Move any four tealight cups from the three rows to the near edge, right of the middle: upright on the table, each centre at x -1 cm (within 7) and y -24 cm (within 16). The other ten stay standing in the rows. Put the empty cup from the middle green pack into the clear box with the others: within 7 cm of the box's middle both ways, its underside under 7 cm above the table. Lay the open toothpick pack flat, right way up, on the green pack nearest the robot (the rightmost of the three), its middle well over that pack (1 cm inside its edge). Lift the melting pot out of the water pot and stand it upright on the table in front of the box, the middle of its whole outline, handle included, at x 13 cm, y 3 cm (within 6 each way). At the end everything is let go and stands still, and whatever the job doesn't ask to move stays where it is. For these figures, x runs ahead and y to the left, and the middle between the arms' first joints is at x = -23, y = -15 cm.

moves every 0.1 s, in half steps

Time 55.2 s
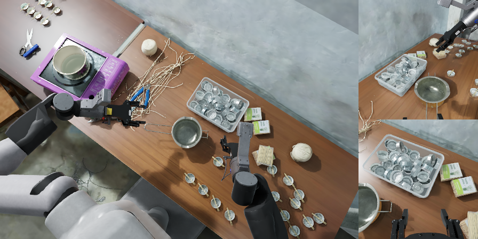C574 R551723295509575566599500486059e572679177 L467715317590544503503500400055e360664252

R506500491
R499500498
hold
hold
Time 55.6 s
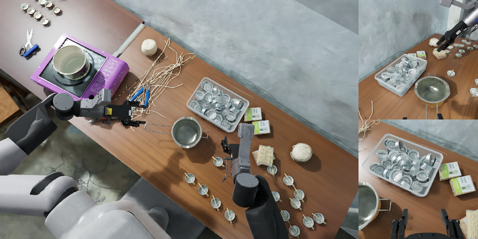C574 R551722295509575566599500486059e572679176 L467715317590544503503500400055e360664252

hold
hold
hold
hold
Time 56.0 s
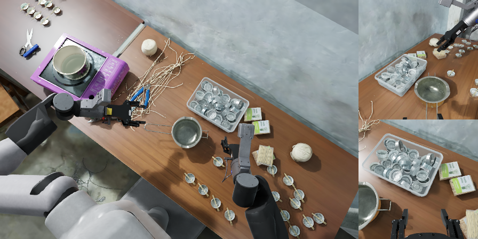C574 R551722295509575566599500486059e572679176 L467715317590544503503500400055e360664252

hold
hold
hold
hold
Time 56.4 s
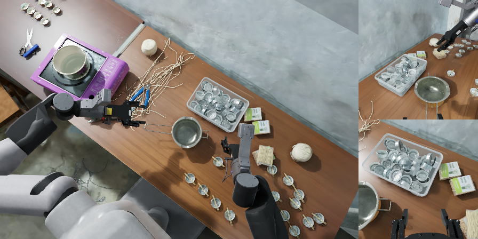C574 R551722295509575566599500486059e572679176 L467715317590544503503500400055e360664252

done
